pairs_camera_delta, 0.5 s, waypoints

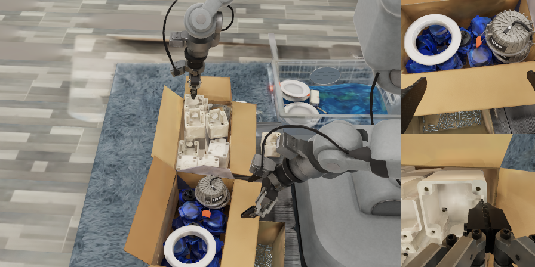R -22 -120 1454, -4 63 77, 1 -77 63, 3. L 108 162 1094, -54 48 69, 22 -72 66, 100. Camera 1160, -1 -68 -74

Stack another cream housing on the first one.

R: position x=+5 y=-21 z=-18 rotation rx=+0.0 ry=-0.2 rz=-0.1 grip=-3
